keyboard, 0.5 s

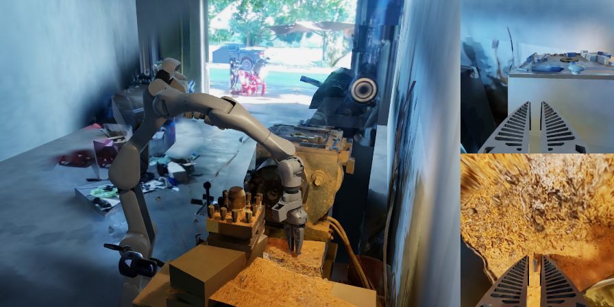R 256 905 1379, 9 99 -12, -63 15 76, 22. L 91 637 2118, 94 33 -10, -11 1 -99, 20. Base. Camera 905, 0 34 94, 100 0 0

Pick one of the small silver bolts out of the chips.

R> d1 f4 w2 L> x1
